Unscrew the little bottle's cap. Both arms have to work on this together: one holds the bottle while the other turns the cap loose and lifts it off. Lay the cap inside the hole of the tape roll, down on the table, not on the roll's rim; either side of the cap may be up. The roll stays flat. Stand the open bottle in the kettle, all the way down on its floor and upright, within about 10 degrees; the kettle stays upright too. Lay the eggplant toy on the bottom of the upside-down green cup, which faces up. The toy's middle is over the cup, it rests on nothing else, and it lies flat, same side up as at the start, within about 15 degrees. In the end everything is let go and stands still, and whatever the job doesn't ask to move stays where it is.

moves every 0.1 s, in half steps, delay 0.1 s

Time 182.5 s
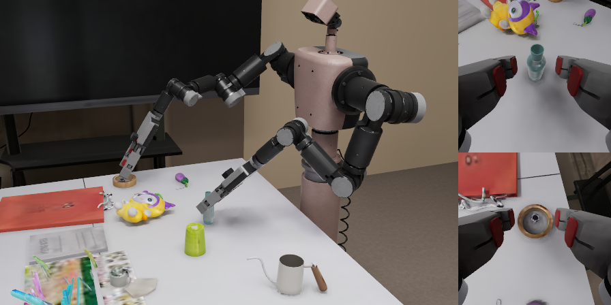C520 R392710767448585493487500599100e493629812 L483706678443574536554501584090e589668633

R499478498 L499474498488500484506
R500476500 L506474498485500476507e413424498
R500482500 L500472500490500485500e435436487
R500484500 L501476494488500484506
R500482500 L505476497485500476506
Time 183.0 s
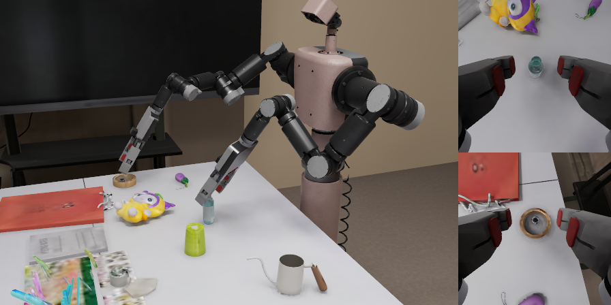C520 R392705767448585493487500599106e492626812 L484699677456586527554501584099e570652634

R497486499 L498474501490500485500
R499488498 L501480497492500488500e465438487
R500486500 L505482497490500485506e463426483
R500490500 L497486492493500493500
L496494498
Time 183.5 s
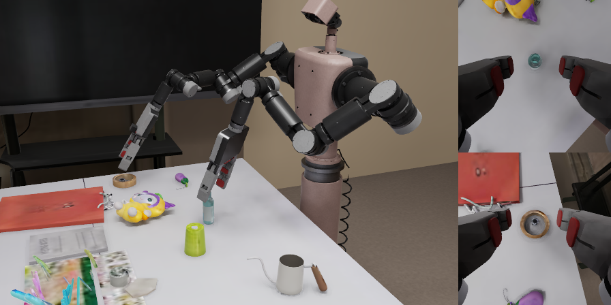C520 R392701767448585493487500599106e491624812 L485694676470593519554500584105e559635635

hold
hold
R503502501499502498500e501502502
R513506501495508496500e502504499
R527510504492518491500e503508498
R539514506490526488500e503508491
